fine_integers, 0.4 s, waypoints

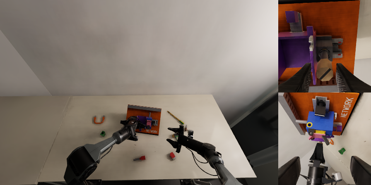R 265 -177 184, 57 70 -43, -67 9 -74, 69. L 372 49 143, 65 -9 -76, 19 98 4, 35. Camera -52 34 926, 67 -2 -74, -1 -100 2
26502,-17723,18380,-16051,12184,-462,6945,37165,4928,14295,2469,24171,-394,3548

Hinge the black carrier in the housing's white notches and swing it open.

28261,-19916,15789,-20689,8593,-2045,5044,33118,6599,17734,-405,24962,-1198,4482
